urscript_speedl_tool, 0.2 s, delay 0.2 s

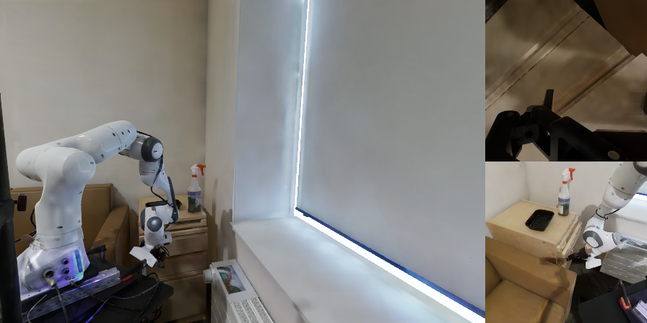R -474 709 1251, -24 79 56, -88 -42 21, 89. Camera 534, 0 13 99, 100 -3 0

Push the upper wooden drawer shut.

speedl(in_tool([-0.021, 0.018, 0.022, 0.00, 0.00, 0.00]), a=5)
rq_move(0)
